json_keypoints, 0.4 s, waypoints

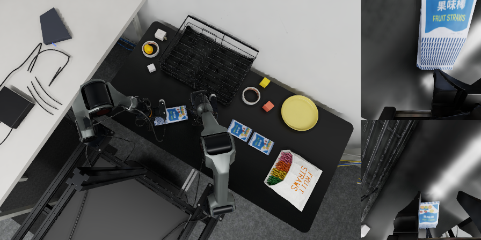R 310 -45 56, -1 -1 -100, -82 -57 1, 84. L 191 139 18, 5 -6 -100, -79 -61 0, 0. Camera 54 -104 1081, 18 11 -98, 48 -88 0
{"right": {"points": [311.4, -44.6, 175.7, 352.7, -16.0, 55.0, 267.0, -74.7, 56.4]}, "left": {"points": [184.6, 146.7, 137.2, 182.8, 133.4, 17.5, 198.7, 145.5, 17.6]}}

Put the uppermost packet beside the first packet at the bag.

{"right": {"points": [310.3, -0.8, 164.8, 349.4, 28.7, 43.5, 267.2, -34.9, 46.1]}, "left": {"points": [185.8, 145.2, 135.2, 184.1, 131.8, 15.5, 200.0, 144.0, 15.6]}}
